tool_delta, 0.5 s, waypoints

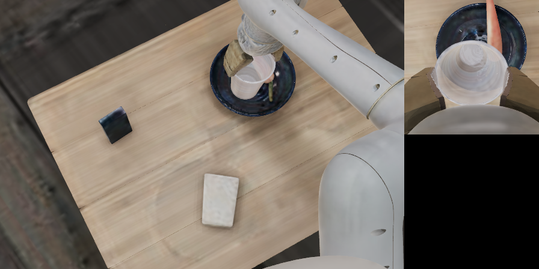R 108 1103 528, -6 100 -3, 92 7 39, 85. Camera 1238, 0 95 31, 100 0 0

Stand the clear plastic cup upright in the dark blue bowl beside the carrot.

R501503503500500500525
